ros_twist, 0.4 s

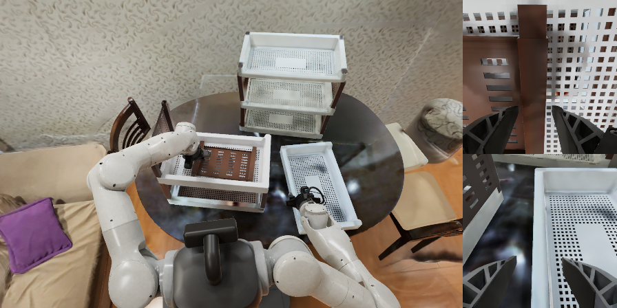R 369 -370 112, 75 -1 -67, -1 -100 0, 49. L 542 68 232, 25 -6 -97, 25 97 0, 37. Camera -152 -41 1256, 56 -4 -82, -10 -99 -2

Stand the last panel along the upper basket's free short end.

right_twist: {linear: {x: 0.000, y: 0.000, z: 0.000}, angular: {x: 0.00, y: 0.00, z: 0.00}}
right_gripper: {position: 0.050}
left_twist: {linear: {x: 0.000, y: -0.002, z: -0.002}, angular: {x: -0.02, y: 0.00, z: 0.00}}
left_gripper: {position: 0.000}
